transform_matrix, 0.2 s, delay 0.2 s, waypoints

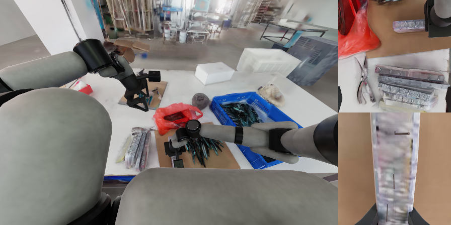R 333 15 57, 0 0 -100, -17 99 0, 21. L 429 149 356, 4 -42 -91, -100 -10 0, 89. Base. Camera 65 62 676, 69 -2 -72, 1 -100 4
right matrix: -0.986 -0.165 -0.002 0.333 -0.165 0.986 -0.003 0.015 0.003 -0.003 -1.000 0.057; gripper: 0.021
left matrix: 0.088 -0.995 0.043 0.429 -0.903 -0.098 -0.419 0.149 0.421 -0.002 -0.907 0.356; gripper: 0.089
base: 0.000 0.000 0.000

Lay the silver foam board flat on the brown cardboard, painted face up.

right matrix: -0.986 -0.165 -0.002 0.331 -0.165 0.986 -0.003 0.013 0.003 -0.003 -1.000 0.061; gripper: 0.015
left matrix: 0.091 -0.995 0.037 0.428 -0.902 -0.098 -0.420 0.150 0.421 0.005 -0.907 0.355
